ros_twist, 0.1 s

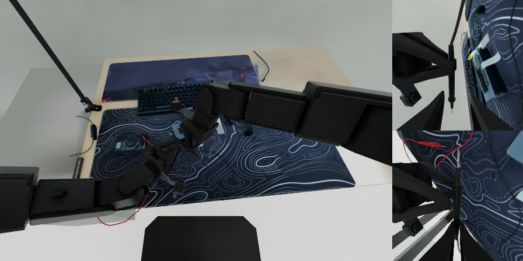R 434 40 140, -40 32 -86, 67 -53 -52, 6. L 444 84 130, 78 -61 -13, -10 8 -99, 32. Base. Camera 221 25 601, 51 0 -86, 0 -100 0

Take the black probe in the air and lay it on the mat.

right_twist: {linear: {x: 0.000, y: 0.000, z: 0.000}, angular: {x: 0.00, y: 0.00, z: 0.00}}
right_gripper: {position: 0.000}
left_twist: {linear: {x: 0.013, y: -0.015, z: -0.002}, angular: {x: 0.00, y: 0.00, z: 0.00}}
left_gripper: {position: 0.032}
cmd_vel: {linear: {x: 0.000, y: 0.000}, angular: {z: 0.00}}
